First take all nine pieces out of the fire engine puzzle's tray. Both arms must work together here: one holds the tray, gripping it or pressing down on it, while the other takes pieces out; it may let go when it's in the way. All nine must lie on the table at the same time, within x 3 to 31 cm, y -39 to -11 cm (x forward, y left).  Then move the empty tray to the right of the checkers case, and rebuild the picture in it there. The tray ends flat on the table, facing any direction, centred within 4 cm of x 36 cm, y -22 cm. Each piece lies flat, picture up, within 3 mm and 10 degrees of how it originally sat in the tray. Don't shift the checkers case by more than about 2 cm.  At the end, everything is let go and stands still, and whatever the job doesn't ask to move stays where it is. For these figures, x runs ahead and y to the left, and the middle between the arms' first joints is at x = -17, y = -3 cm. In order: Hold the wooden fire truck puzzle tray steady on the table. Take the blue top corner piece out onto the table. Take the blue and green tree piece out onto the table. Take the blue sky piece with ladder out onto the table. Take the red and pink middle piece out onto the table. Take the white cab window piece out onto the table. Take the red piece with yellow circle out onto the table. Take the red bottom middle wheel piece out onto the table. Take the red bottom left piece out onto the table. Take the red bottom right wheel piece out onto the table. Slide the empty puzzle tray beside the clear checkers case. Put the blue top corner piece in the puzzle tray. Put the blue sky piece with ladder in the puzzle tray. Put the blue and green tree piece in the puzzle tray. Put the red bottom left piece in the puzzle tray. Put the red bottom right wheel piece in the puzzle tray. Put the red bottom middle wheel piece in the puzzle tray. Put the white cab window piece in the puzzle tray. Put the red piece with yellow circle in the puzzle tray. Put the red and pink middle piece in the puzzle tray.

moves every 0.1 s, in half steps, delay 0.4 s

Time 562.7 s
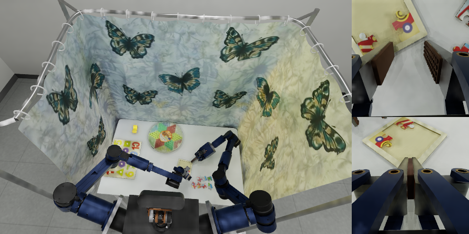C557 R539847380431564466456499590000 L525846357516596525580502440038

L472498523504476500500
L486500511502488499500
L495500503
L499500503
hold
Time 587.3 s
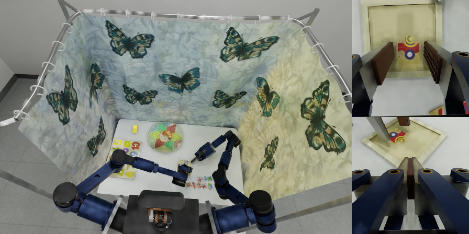C557 R539847380431564466456499590000 L526848368508594533597500476038

hold
L499502498500500500495
L500500500500500500495
L500500500500500500495
L500500500500500500495
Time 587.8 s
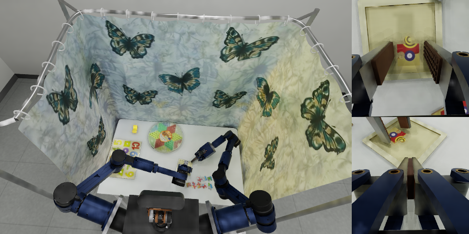C557 R539847380431564466456499590000 L526848368509594533597500474038

L500500500500500500495
L500500500500500500495
L500500500500500500495
hold
hold
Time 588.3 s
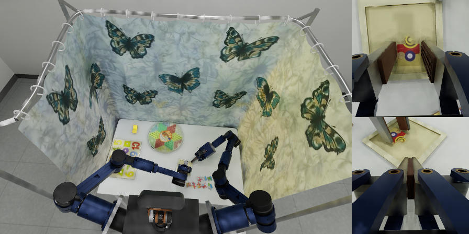C557 R539847380431564466456499590000 L526849368509594533597500474030

hold
hold
hold
L500502500
L500504500
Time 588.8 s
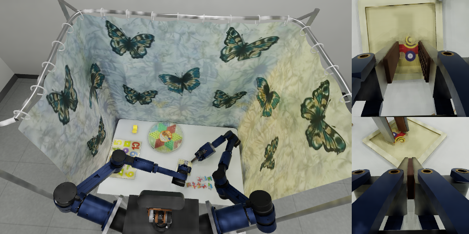C557 R539847380431564466456499590000 L526849368509594533597500474024

L500504500
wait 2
L499500498500500500495
L500500500500500500495
L500502500500500500495
L499502498500500500495
L499500498500500500495
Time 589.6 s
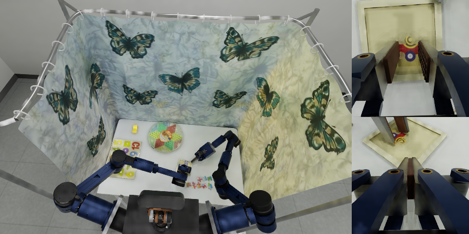C557 R539847380431564466456499590000 L527849368509594534596500474024

L500500500500500500495
L500502500500500500508
hold
hold
hold
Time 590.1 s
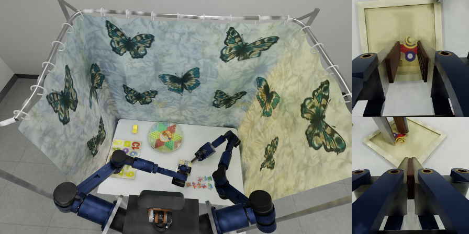C557 R539847380431564466456499590000 L527849368509594534596500473021

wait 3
L500500500
L500500500500500500500
L499496506
hold
hold
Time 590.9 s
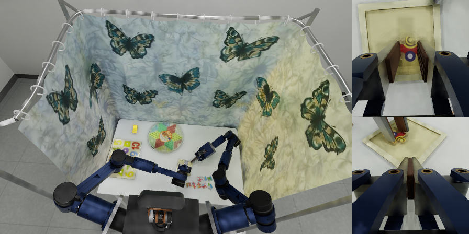C557 R539847380431564466456499590000 L527848368509593534596500473021

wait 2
L500496500
L500490500
L500480500
L500474500
L501470502
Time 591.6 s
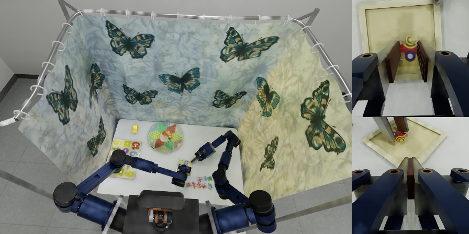C557 R539847380431564466456499590000 L527848368510593534596500473021

L501480502
L501492502
hold
hold
hold
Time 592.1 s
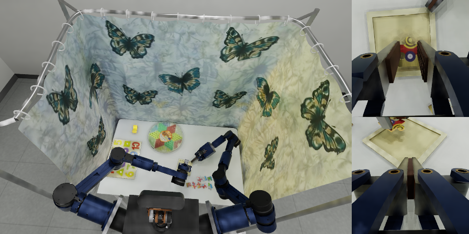C557 R539847380431564466456499590000 L527842368510593535596500473021

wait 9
R502496499
R502486499
R500478500500500500540
R500474500500500500540
R500472500500500500540
R498480501500500500540
R498492501500500500535
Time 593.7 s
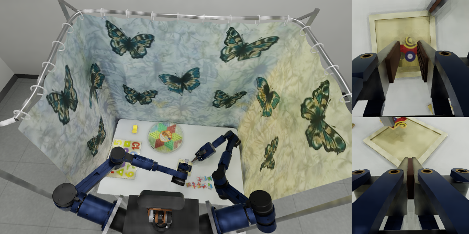C557 R539846380432565466456500590004 L527842369510593535596500473021

R500498500500500500523
R502500499500500500509
hold
hold
hold
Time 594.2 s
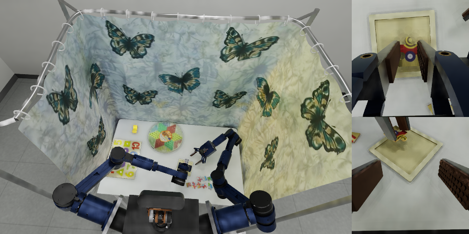C557 R539841380432565466455500590070 L527842369510593535596500473021

R494496506501502502500
R484482522505504508500
R472462545513506516500
R460440564520510523500
R457420580526514529500
R457402588528514532500
R460384593528514536500
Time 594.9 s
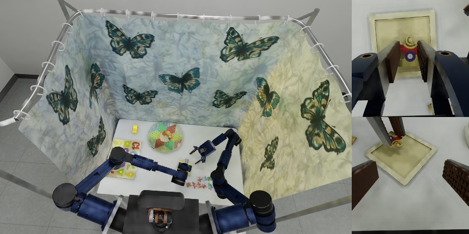C557 R536838382428562469457495590075 L527842369510593535596500473021

R467370593530516540500
R477362586530518540500
R488360577529516538500
R497364566527514535500
R506376553525512531500
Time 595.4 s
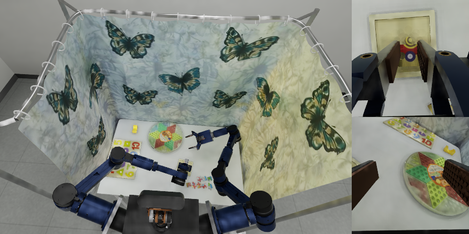C557 R525813405410542493475463589075 L527842369510593535596500473021

R510394541520510527500
R511420528513508520500
R507454515508506512500
R502484506
hold
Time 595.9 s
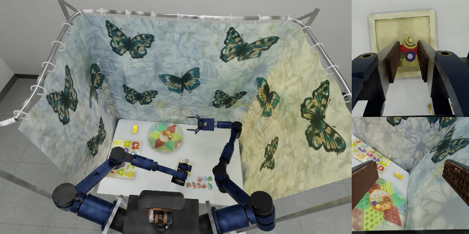C557 R524778423401510513504438578075 L527842369510593535596500473021

hold
hold
hold
L504500500500504500500
L515500497500516500500
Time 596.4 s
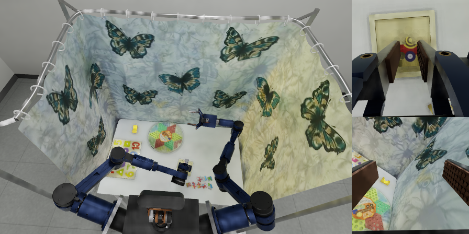C557 R525769426401502517511434574075 L527842369510593535596500473021

L528500496499528498500
L537498495499536498500
L543494496502542499500
L544492495502542496500
L542492495502538496500
L532492498503530498500
L521494499503518498500
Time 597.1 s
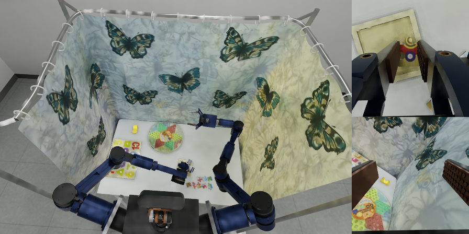C557 R525769426401502517511434574075 L534842367518593531587500451021

L507498500502508499500
hold
hold
hold
hold
